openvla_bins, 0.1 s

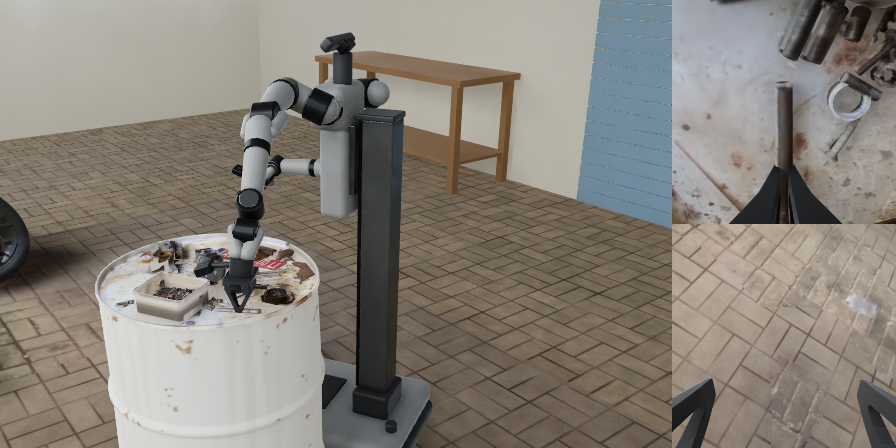R -363 -101 2844, -58 48 65, 40 -53 75, 89. L -232 200 1730, -10 93 35, 12 -34 93, 4. Base. Camera 794, 0 -94 -34

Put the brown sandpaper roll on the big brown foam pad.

128 128 128 128 128 128 252 128 124 127 128 128 128 13 128 128 128
